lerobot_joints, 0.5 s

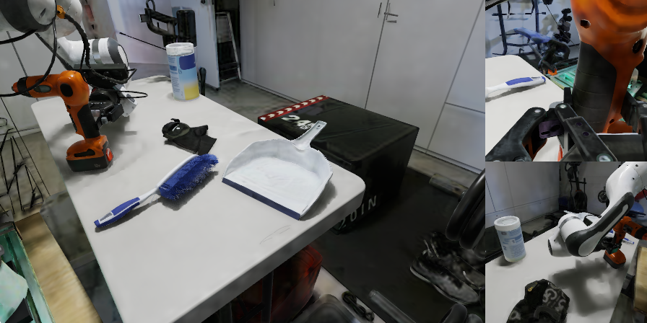R joints 31 43 12 -87 -16 47 -6, 322 196 118, -64 -76 -12, -77 64 2, 50. Camera 151 -583 450, 57 61 -55, 73 -69 -2
{"j1.pos": 30.9, "j2.pos": 43.1, "j3.pos": 11.6, "j4.pos": -86.8, "j5.pos": -15.9, "j6.pos": 47.3, "j7.pos": -6.3, "grip.pos": 56}

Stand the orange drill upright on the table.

{"j1.pos": 31.3, "j2.pos": 46.1, "j3.pos": 11.4, "j4.pos": -83.2, "j5.pos": -16.1, "j6.pos": 45.5, "j7.pos": -6.3, "grip.pos": 86}
